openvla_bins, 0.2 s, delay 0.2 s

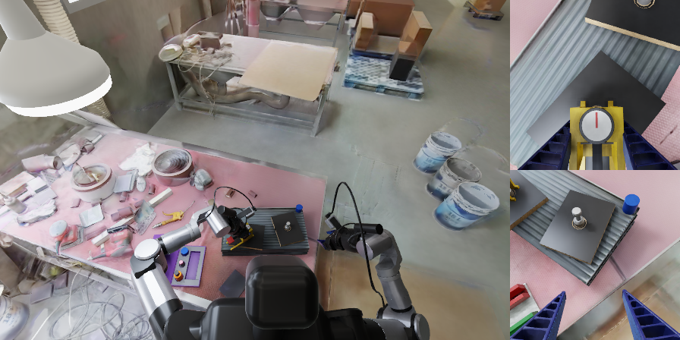R 309 299 1057, -42 12 90, 79 -45 42, 62. L -39 295 1163, 45 31 84, 56 63 -54, 48. Camera 1234, 2 -66 -75

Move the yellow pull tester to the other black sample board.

128 128 128 128 128 128 154 128 128 128 128 128 128 148
